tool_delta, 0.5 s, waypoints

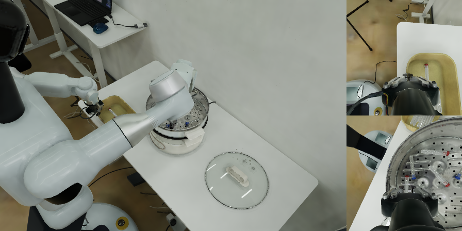R -6 986 770, -15 98 -16, 37 20 91, 23. L -403 1106 948, -6 96 29, 75 -15 64, 4. Camera 1153, 0 76 65, 100 0 0

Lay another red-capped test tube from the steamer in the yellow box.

R498499515500499501490 L500500500500500500496
